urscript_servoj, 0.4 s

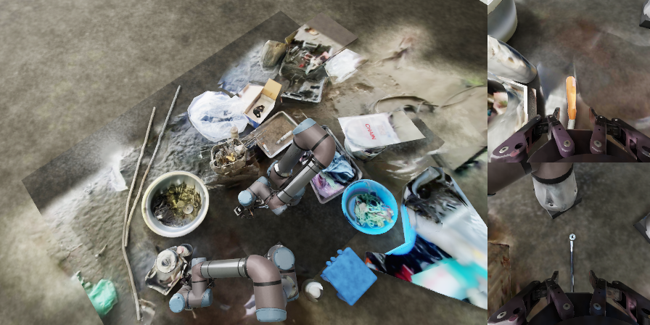R joints 1 -71 -142 -64 95 36, 242 -57 95, -12 -5 -99, -34 94 -1, 68. L joints 145 -71 108 -119 -100 -53, 458 455 77, -6 -20 -98, -96 29 0, 66. Camera 227 220 1683, 8 -33 -94, -97 -23 0
servoj([0.0161, -1.2408, -2.4754, -1.1132, 1.6531, 0.6196]) # right
rq_move(56) # right
servoj([2.5272, -1.2459, 1.8868, -2.0765, -1.7426, -0.9263]) # left
rq_move(64) # left

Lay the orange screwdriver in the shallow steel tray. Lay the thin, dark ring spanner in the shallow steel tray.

servoj([0.0422, -1.2592, -2.5426, -1.0279, 1.6560, 0.6343]) # right
rq_move(55) # right
servoj([2.5258, -1.2444, 1.8886, -2.0791, -1.7435, -0.9275]) # left
rq_move(62) # left
